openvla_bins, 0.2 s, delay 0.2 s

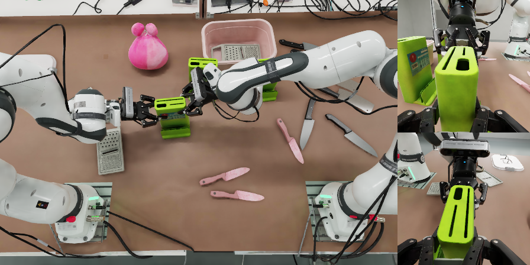R -77 -106 949, -79 32 52, -17 -94 30, 49. L -145 -87 983, 94 -3 34, 15 94 -32, 49. Camera 1035, -1 -32 -95

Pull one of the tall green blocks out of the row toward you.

128 128 128 128 128 128 27 128 128 128 128 128 128 27
